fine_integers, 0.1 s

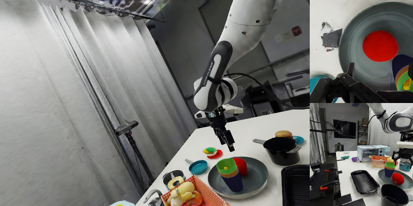R 634 -206 141, 4 2 -100, -63 77 -1, 83. Camera 345 449 519, 66 -75 -7, -70 -58 -43
63371,-20605,14090,-10405,29151,148,8323

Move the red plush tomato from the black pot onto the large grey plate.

61725,-20607,14407,-10553,29614,101,8356
